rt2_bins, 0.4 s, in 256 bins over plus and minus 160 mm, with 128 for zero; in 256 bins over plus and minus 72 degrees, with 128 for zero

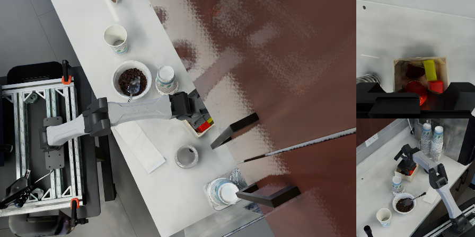R 536 36 43, 35 19 -92, 48 -87 0, 62. Camera 444 -199 1246, 3 19 -98, 99 -12 1

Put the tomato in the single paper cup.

0 127 128 128 128 128 128 90
